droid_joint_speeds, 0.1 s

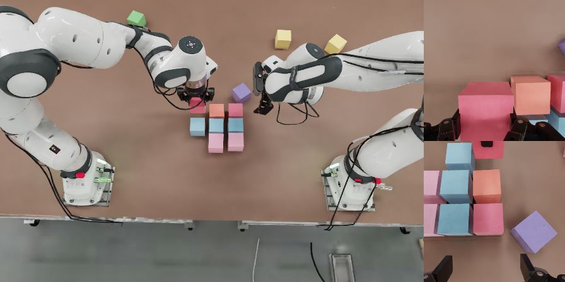R joints 42 -8 15 -157 56 163 -85, 250 -152 125, 0 39 -92, 100 0 0, 85. L joints -36 8 -26 -135 6 142 -66, 246 80 118, -1 0 -100, 1 -100 0, 55. Camera -311 4 1156, 35 1 -94, 2 -100 -1

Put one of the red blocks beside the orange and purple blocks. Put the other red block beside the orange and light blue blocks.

[-0.01, -0.02, 0.01, -0.01, 0.01, 0.00, -0.01, 0.00, 0.00, -0.01, 0.00, -0.01, -0.01, 0.00, 0.00, 0.54]
